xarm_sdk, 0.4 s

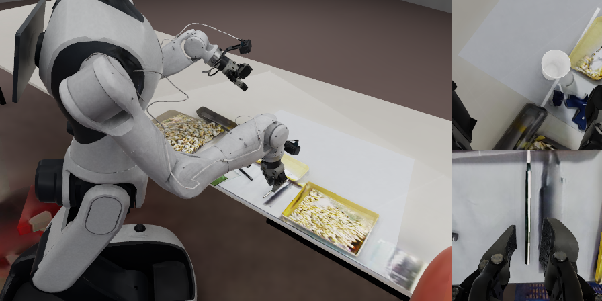R 469 -42 23, 20 14 -97, 56 -83 0, 25. L 457 340 227, 78 -23 -57, -29 -96 -1, 120. Camera 133 -999 858, 14 81 -57, 99 -17 0
right.set_servo_cartesian([469.3, -41.8, 23.0, -179.9, -13.9, 34.3])
right.set_gripper_position(178)
left.set_servo_cartesian([456.9, 339.9, 226.9, -179.2, -54.9, -17.5])
left.set_gripper_position(850)

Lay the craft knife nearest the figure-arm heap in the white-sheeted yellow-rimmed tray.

right.set_servo_cartesian([467.5, -40.5, 11.5, -180.1, -13.8, 34.7])
right.set_gripper_position(0)
